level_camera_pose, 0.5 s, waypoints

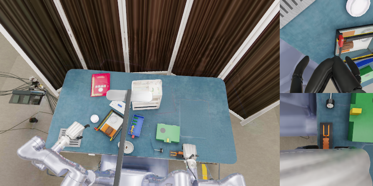R 299 1218 171, -30 95 2, 8 0 100, 35, tips -14 95 116, -32 120 143, -31 74 86, -43 74 67, -58 71 57. L -363 1182 300, 48 88 -4, 54 -26 80, 74, tips 26 82 133, 44 141 146, 34 77 77, 47 83 63, 62 81 51. Camera 1320, 1 89 45, 100 -1 0
R575804293470595502508500600035t500500500i500500500m500500500r500500500l500500500 L409795325548588496554474580074t500500500i500500500m500500500r500500500l500500500

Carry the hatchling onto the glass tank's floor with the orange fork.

R575812293469595502509500600033 L409796325548588496554474580080
